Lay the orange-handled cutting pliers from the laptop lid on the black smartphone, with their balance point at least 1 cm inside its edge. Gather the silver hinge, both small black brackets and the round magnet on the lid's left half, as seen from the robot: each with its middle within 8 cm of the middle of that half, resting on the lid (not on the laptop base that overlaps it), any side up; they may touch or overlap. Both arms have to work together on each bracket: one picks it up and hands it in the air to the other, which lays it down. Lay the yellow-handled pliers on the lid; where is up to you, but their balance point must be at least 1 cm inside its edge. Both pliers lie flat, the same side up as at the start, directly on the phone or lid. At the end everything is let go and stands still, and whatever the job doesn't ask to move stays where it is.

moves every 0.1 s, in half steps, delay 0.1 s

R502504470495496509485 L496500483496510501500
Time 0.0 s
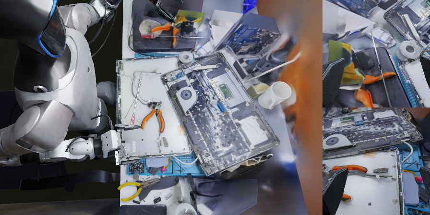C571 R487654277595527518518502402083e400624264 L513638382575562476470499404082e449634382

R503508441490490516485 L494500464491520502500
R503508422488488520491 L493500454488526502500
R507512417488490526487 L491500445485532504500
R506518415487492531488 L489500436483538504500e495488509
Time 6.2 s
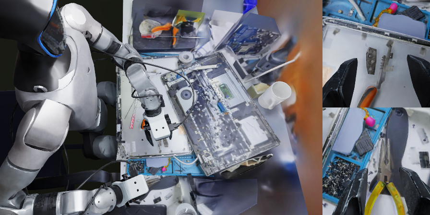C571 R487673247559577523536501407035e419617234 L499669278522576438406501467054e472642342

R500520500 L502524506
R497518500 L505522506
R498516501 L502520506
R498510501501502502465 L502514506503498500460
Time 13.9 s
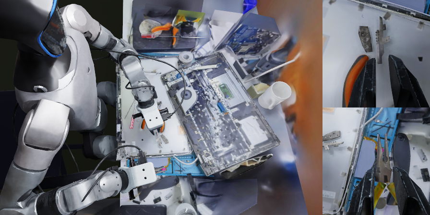C571 R492662255560578517525503403019e425620233 L495671286525576440408500462012e468645349

L503514500e506494511
L498512501501500502487
L499512506503500503487
L496512508
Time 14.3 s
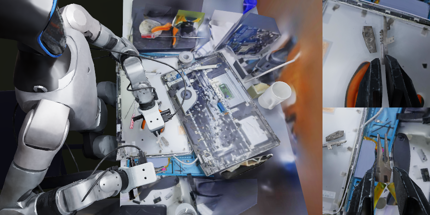C571 R492662255560578517525503403019e425620233 L496671285527574439408502461002e469645350

L498512510505500503500
L498512510505500503500
L498512510505500503500
L498512510505500503500
L499512511505500503500
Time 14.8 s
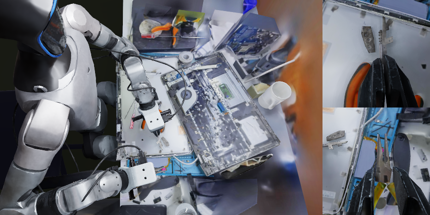C571 R492662255560578517525503403019e425620233 L496671284527574438408502462000e469644350

L499512511505498503500
L498512510505498503500
L499512511507498502500
L498510510505500503500
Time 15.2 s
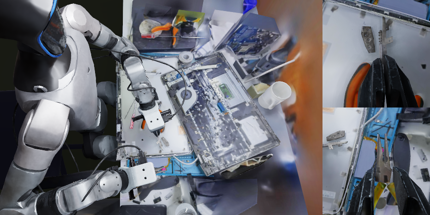C571 R492662255560578517525503403019e425620233 L496671284526574438407501462000e469644350

L498510510
L498510510
L499498506
L500488503
L500490503504498502516
L501492502502498499516
L504492499499498498512
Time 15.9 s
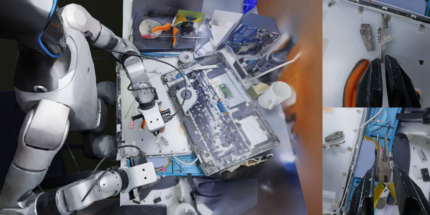C571 R492662255560578517525503403019e425620233 L495671285524577441407500462008e470644349

L506490495
L506488492495500497500
L505488493495500497500
L505490493
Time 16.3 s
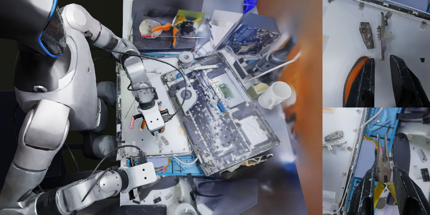C571 R492662255560578517525503403019e425620233 L495672286524578442408500462015e470644349

L505492496
L503496497
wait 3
L503504497
L503510497
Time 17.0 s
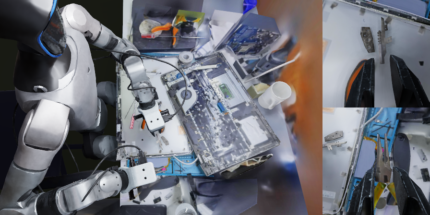C571 R492662255560578517525503403019e425620233 L495671285525576440408500462015e470644349

L503514497
L503516500
L503516503
L502514506
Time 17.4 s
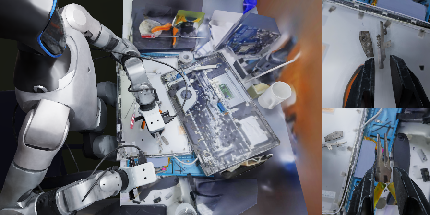C571 R492662255560578517525503403019e425620233 L496671284525575439407500462015e470644349

L499514508
L500514510
L500514510
L499514511
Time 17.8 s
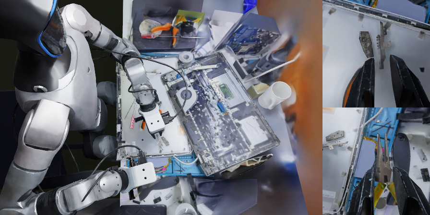C571 R492662255560578517525503403019e425620233 L496671283525574438407500463015e470644349

L499514511506498501500
L499512511507498502500
L499512508
L499498506
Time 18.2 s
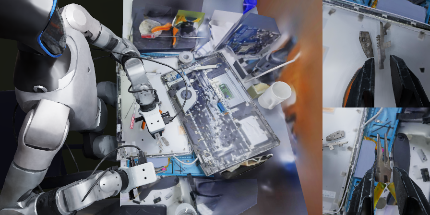C571 R492662255560578517525503403019e425620233 L496671283525574438407501463015e470644349

L501482502
L514480489503494503519
L525478477498490501519
L525484474497490500510
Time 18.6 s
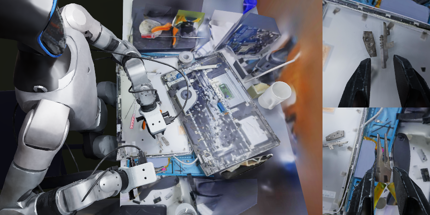C571 R492662255560578517525503403019e425620233 L497670283526577442408501460027e471643346

L523500484500492500520
L520508486499496498520
L515508487499500498512
L505508488e509492505
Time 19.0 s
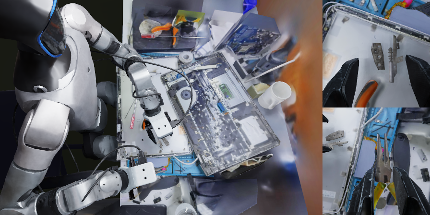C571 R492662255560578517525503403019e425620233 L501670280528577443410501456051e472642343

L502510490
L496512493
L496508493
L498508494
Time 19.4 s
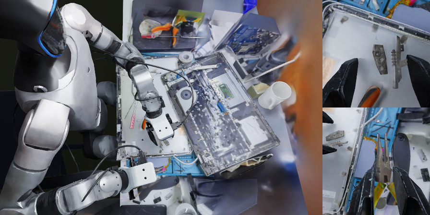C571 R492662255560578517525503403019e425620233 L502673280528577443410502457052e473642343

L498510494
L499506496
L499506498
L497506503
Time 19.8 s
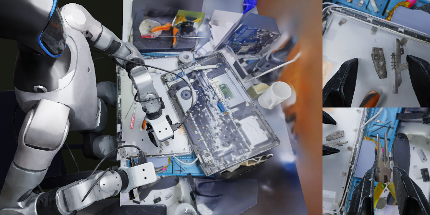C571 R492662255560578517525503403019e425620233 L502673279529576442410502457052e473642344

L497506503
L497506503
L497506503
L497504503
L497504503
L497504503501500502494
L497504503500500503494
